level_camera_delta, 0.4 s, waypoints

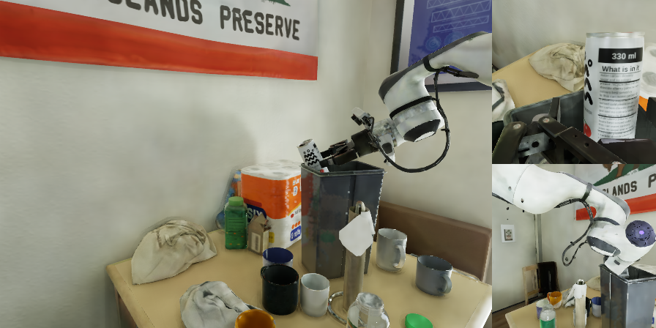R 229 165 853, -88 42 21, 19 -9 98, 88. Camera 538, 0 20 98, 100 0 0

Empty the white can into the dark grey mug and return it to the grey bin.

R490507513503499500500
